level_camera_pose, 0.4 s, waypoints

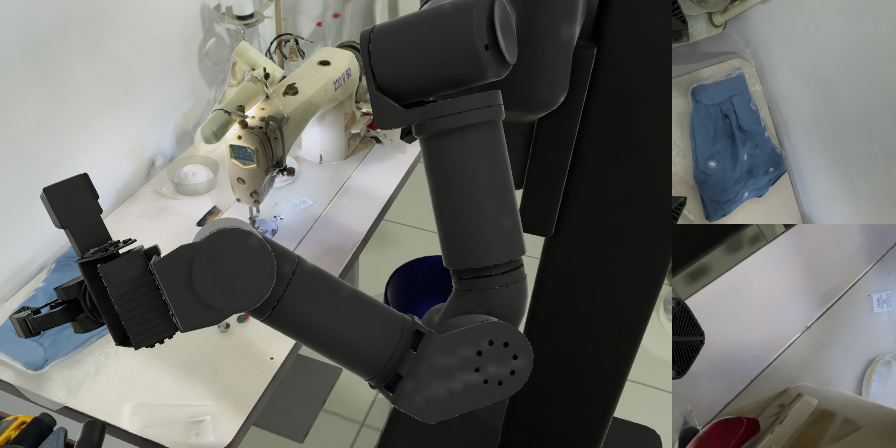R 151 740 1303, -54 80 -27, -47 -2 88, 0. L -326 568 613, -58 55 60, 73 2 68, 108. Camera 794, 0 60 80, 100 0 0
R538685576446580473453498588000 L419642403442555560573502568108

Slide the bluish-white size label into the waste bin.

R509686546431572490483498599000
